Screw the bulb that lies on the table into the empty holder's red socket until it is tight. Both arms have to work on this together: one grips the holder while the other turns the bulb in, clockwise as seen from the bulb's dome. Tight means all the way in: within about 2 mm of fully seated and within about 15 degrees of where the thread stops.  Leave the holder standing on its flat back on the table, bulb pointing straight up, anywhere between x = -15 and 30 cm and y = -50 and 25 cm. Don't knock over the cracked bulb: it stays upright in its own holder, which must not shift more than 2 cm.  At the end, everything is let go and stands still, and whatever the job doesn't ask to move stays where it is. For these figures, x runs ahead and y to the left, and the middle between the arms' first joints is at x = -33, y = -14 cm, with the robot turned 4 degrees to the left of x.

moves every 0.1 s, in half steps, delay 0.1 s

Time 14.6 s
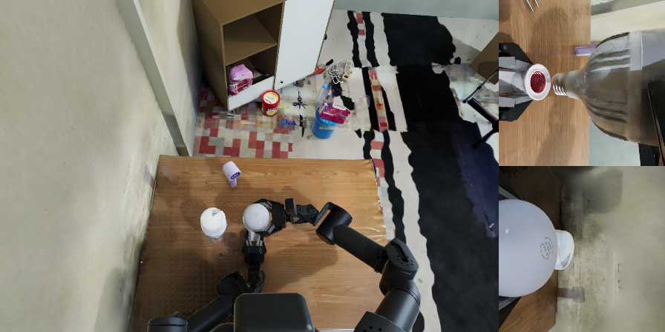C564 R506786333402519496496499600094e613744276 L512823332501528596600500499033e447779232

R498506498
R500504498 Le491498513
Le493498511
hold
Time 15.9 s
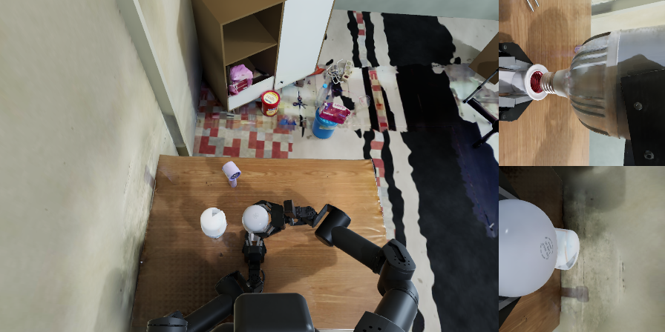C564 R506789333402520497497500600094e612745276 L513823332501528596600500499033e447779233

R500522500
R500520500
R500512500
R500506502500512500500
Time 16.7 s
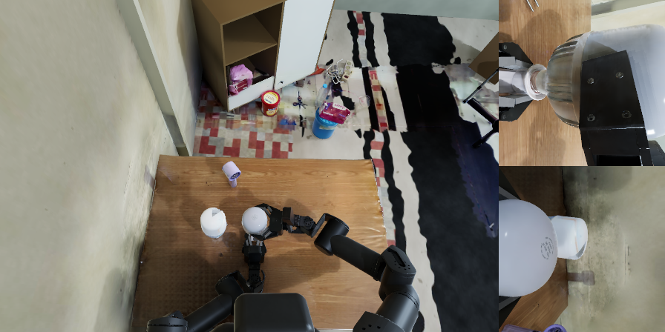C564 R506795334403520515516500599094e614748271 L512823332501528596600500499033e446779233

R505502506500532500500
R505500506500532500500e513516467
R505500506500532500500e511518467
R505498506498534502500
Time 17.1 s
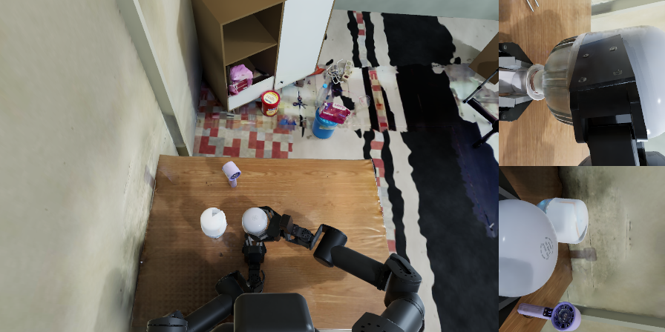C564 R506795335410520538539500592094e617750266 L512823332501528596600500499033e446779233

R505498506498534500500
R502498502500518500500
hold
hold
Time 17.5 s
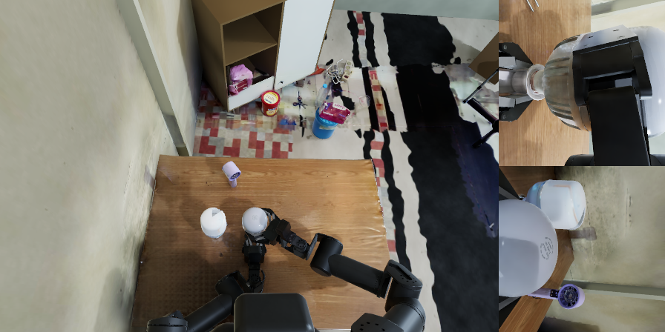C564 R507795336418520553554501584094e618752262 L512823332501528596600500499033e446779233

hold
hold
R502500500500500500514
R502500500500500500513
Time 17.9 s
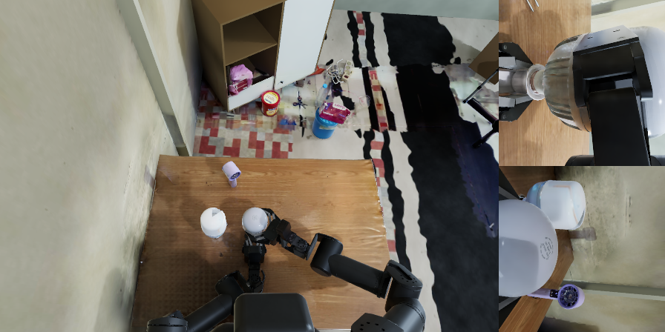C564 R507795336418520553554501584095e618752262 L512823332501528596600500499033e446779233

R500500500500500500511
hold
hold
hold
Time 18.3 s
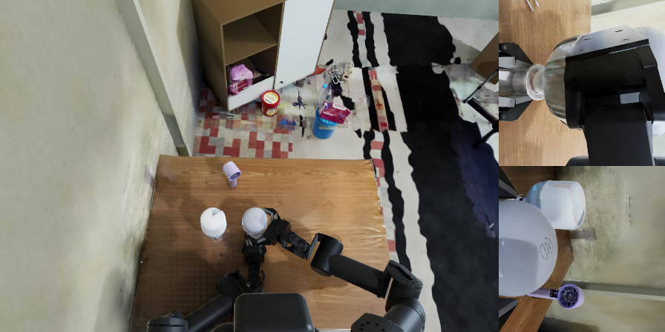C564 R507795336417520553554501584107e618751263 L512823332501528596600500499033e446779233

hold
R504502498491500487500
R508504495484500473500
R510494497483500469500
R510494495481500470500
R508494495481498470500
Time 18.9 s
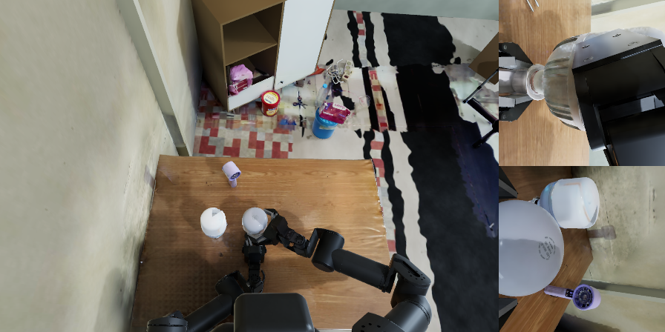C564 R509797334423541550555502584107e621746266 L512823332501528596600500499033e446779233

R504490502483498469500
R502488504483500469500
R500486502483498469500
R500490504483498469500
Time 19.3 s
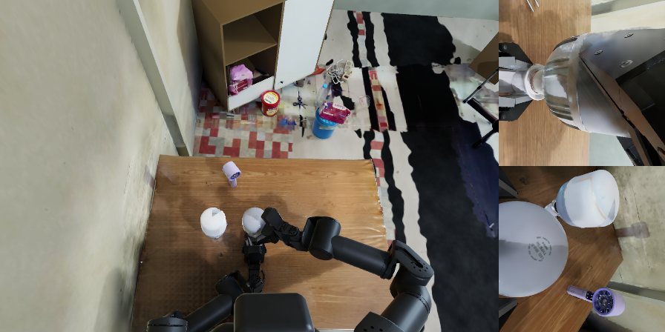C564 R510798333435564541555502584107e619740274 L512823332501528596600500499033e446779233

R501490506483500469500e452488550
R501492508483500469500e442490549
R497494506483500469500
R499496508483500469500
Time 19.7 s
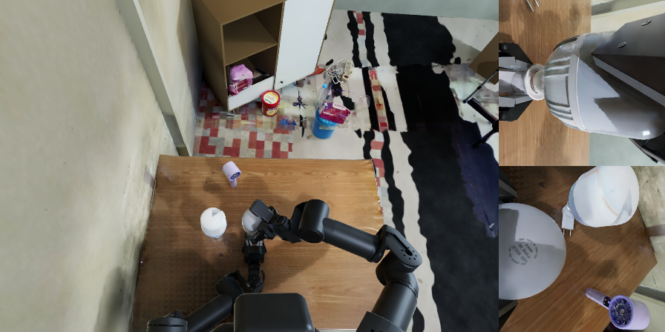C564 R511798332452582530555501584107e609736284 L512823332501528596600500499033e446779233

R499496506481500470500
R503496508481500468500
R501498508481500468500
R503500506481500468500
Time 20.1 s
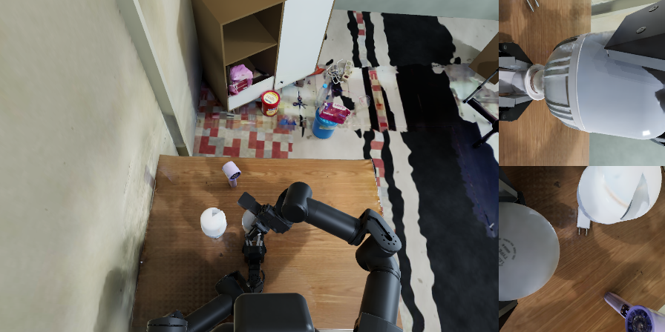C564 R511798332472594517555501584107e594731294 L512823332501528596600500499033e446779233

R505502506481500468500e415436540
R507500505481500468500e411428534
R511498509485500465500
R507498507492500479495
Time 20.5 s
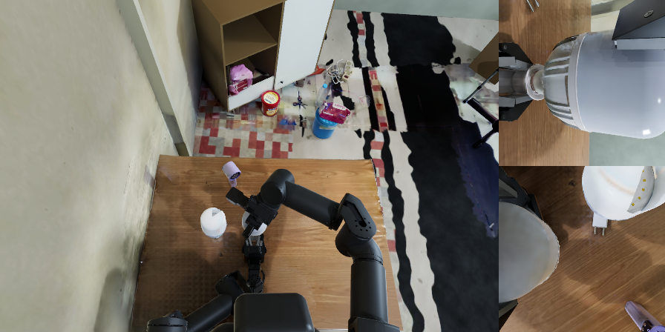C564 R512798332494600502554502584107e577721301 L512823332501528596600500499033e446779233

R503500506497500492495
R506502503500500498495
R502500500500500500495
R502500500500500500495
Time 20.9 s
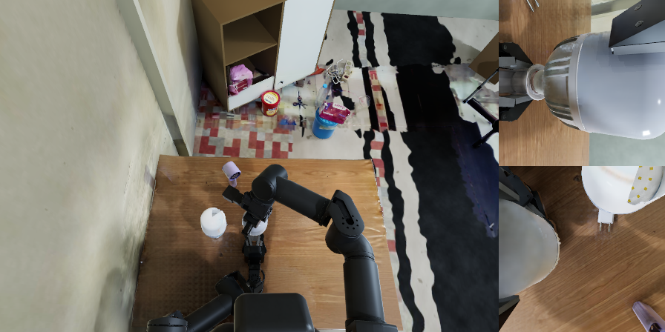C564 R512798332500600500554500584102e570718302 L512823332501528596600500499033e446779233

R502500502500500500495
R502500502500500500495
R500500500500500500495
R500500500500500500495
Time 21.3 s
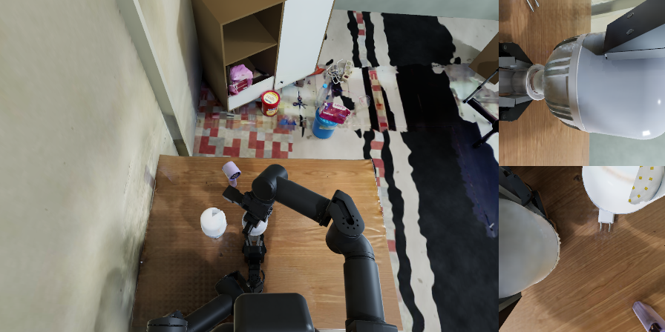C564 R512798332500600500554500584096e570718302 L512823332501528596600500499033e446779233

R500500500500500500495
R500500500500500500495
R500500500500500500495
R500500500500500500495
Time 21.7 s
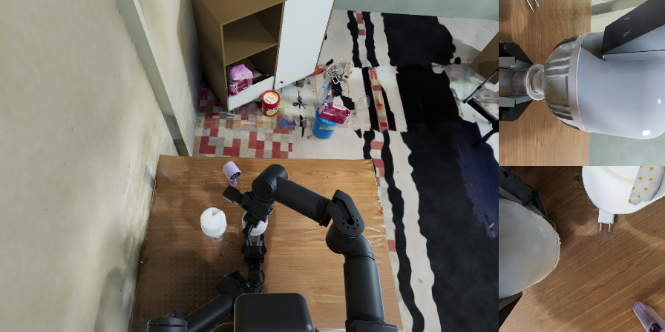C564 R512798332500600500554500584094e571718302 L512823332501528596600500499033e446779233

R500500500500548500507
R500500500500596500500
R508502499498628498500e585520490
R516504495494638497500e593530484
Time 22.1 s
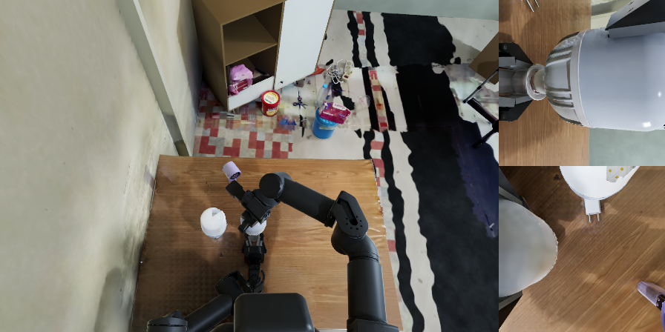C564 R510798334497600502578501563094e575720301 L512823332500528596600500500033e446779233

R517506486492642497500e582540477
R515506483492644497500e564548474
R512504481492600499500e538536481
R508504479492558499500e523524488
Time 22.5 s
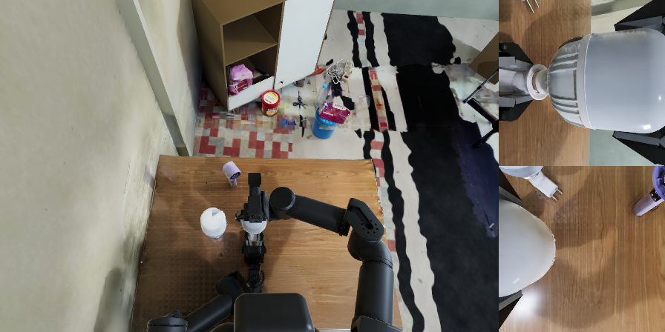C564 R511798335500600503600501493095e587724299 L512823332500528596600500500033e446779233

R505504486496518500507
R504502496
R504502498
hold
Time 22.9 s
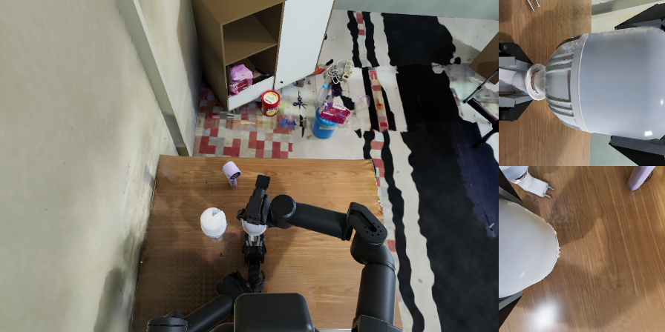C564 R512798332499600501597501476094e589727297 L513823332501529596600500499033e446779233

hold
hold
R502502500500500498514 L500498500500500500529
R502502500500500498513 L500498500500500500529
R498500500500500500511 L500496500500500500526
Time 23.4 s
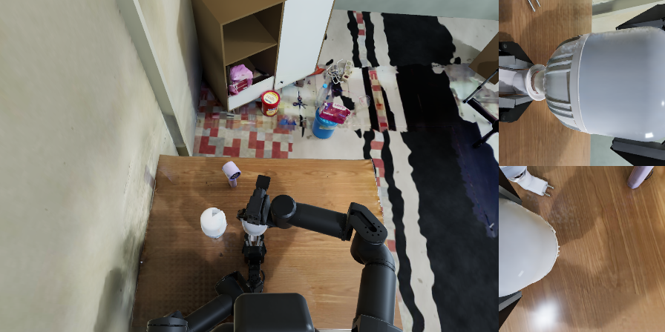C564 R512798332500600500597500476100e589727297 L512824332501529596600500499043e446779233

R496500498 L500494502502500500509
L500494502
L500496502
hold
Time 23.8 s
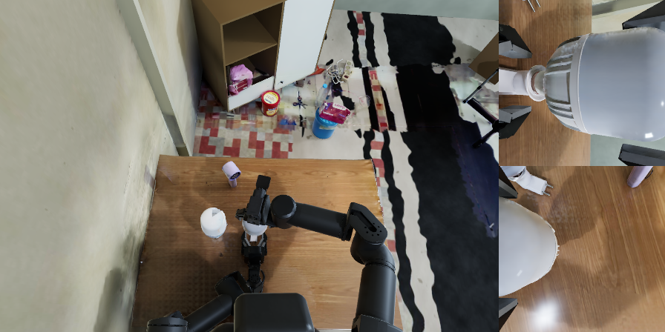C564 R512798332500600500597500476106e589727297 L512823332501529596600500499061e446778233

hold
R500474500 L501496490
R500450500 L500492478
R501434506 L501492468
R501436506 L501494466
R506442501505500510500e532458501 L503492470
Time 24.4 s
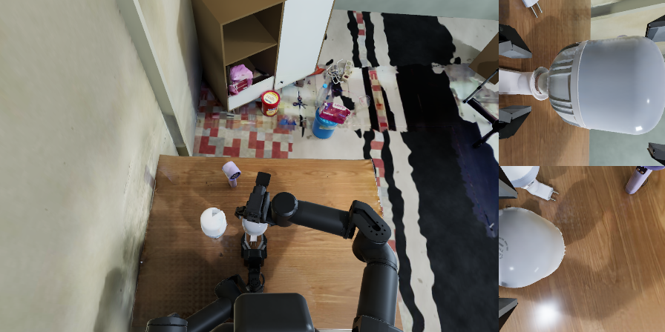C564 R512790332500600500597500476106e591724298 L512822328500528596600500500061e445778231

R510450499507500515500e548462496 L502490474
R518462500507500513500 L502488480
R508478497505500508500 L501494488
R508480499505500508500 L501494490
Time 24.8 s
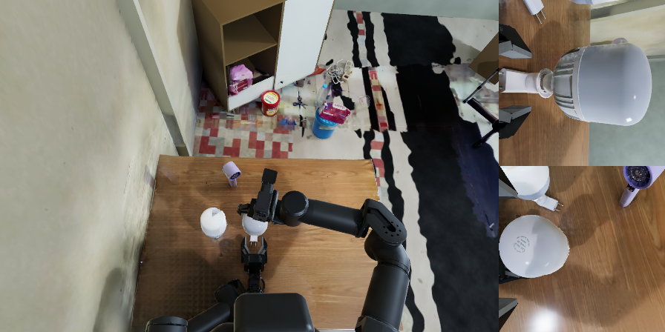C564 R514781331491600504597509476106e598719297 L512820324500528596600500500061e443778228

R506480499505500510500 L501492488
R510480501505500508500 L501492488e488498505
R506484497503500506500e520484494 L501494490e491498507
R504486500503500506500e518484494 L501492494
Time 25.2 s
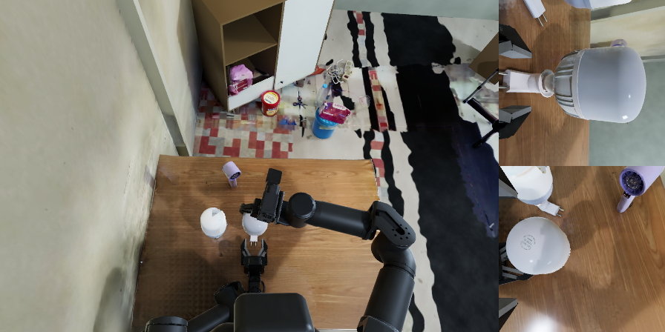C564 R515778331486599506596515477106e602718296 L512819322500529596600500500061e441777228

R508486501505500506500 L503492494
R508488499503500506500 L501494492
R506486499503500506500 L501496492
R502492500 L501498494
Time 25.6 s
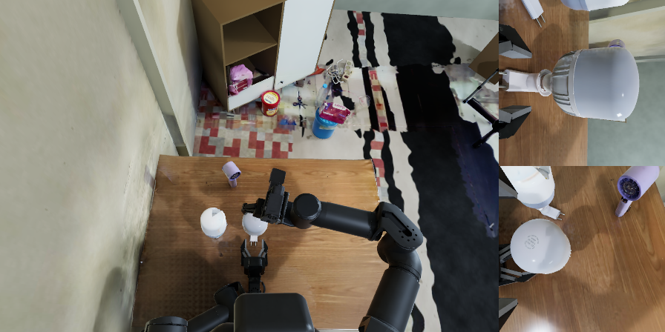C564 R516775331482598508595520477106e605716294 L512817321501528596600500500061e440777228

hold
hold
hold
hold
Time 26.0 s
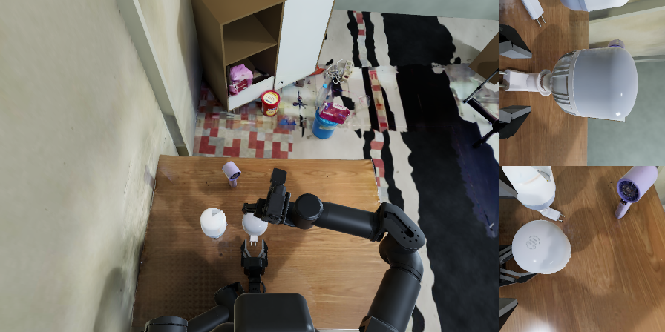C564 R516775331481598508595521477106e606716294 L512817320501529596600500499061e440777228

hold
hold
hold
hold
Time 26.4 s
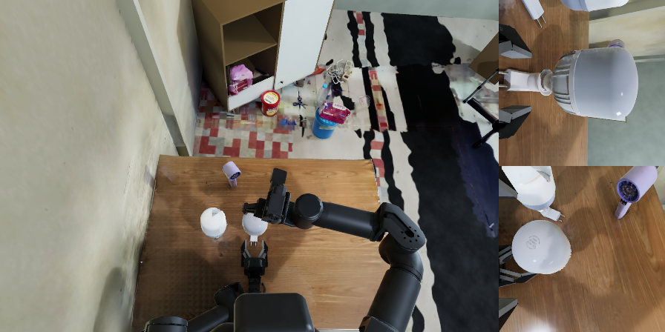C564 R516775331481598509595521477106e606716294 L512817320501529596600500499061e440777227

hold
hold
hold
hold
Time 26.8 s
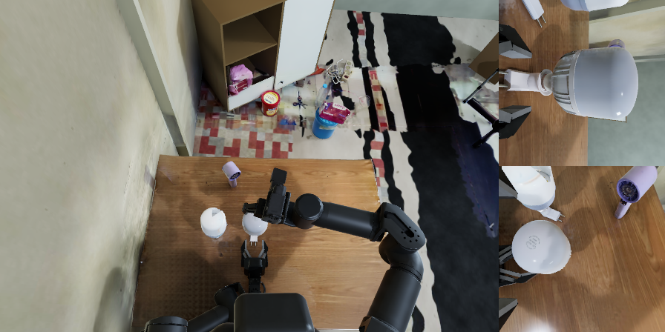C564 R516775331481598509595521477106e606716294 L512817320501529596600500499061e440777227

hold
